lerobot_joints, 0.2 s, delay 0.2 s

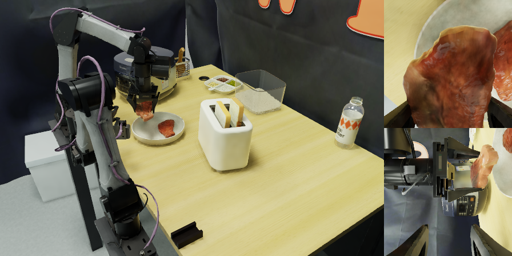R joints 94 107 27 82 60 90, 120 50 161, 83 56 1, -1 4 -100, 39. L joints -37 103 79 -68 0 -93, 254 123 103, -3 2 -100, 83 -56 -4, 64. Camera -150 -873 697, 44 72 -54, 85 -53 0
{"right_j1.pos": 94.3, "right_j2.pos": 106.8, "right_j3.pos": 26.8, "right_j4.pos": 82.0, "right_j5.pos": 60.5, "right_j6.pos": 90.5, "right_grip.pos": 43, "left_j1.pos": -37.1, "left_j2.pos": 103.0, "left_j3.pos": 78.8, "left_j4.pos": -67.8, "left_j5.pos": 0.1, "left_j6.pos": -93.2, "left_grip.pos": 71}

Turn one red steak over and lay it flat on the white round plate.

{"right_j1.pos": 94.4, "right_j2.pos": 106.0, "right_j3.pos": 25.6, "right_j4.pos": 80.2, "right_j5.pos": 61.1, "right_j6.pos": 90.3, "right_grip.pos": 45, "left_j1.pos": -37.7, "left_j2.pos": 104.8, "left_j3.pos": 77.4, "left_j4.pos": -64.7, "left_j5.pos": 0.9, "left_j6.pos": -103.7, "left_grip.pos": 66}
